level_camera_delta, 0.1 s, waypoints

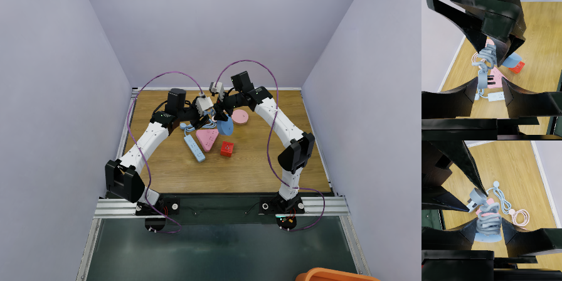R 35 703 542, -78 60 18, 23 2 97, 58. L -14 698 519, 79 44 43, 37 23 -90, 57. Camera 955, 1 87 49, 100 -1 0

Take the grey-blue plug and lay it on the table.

R499494500502499502460 L499493507503496498499
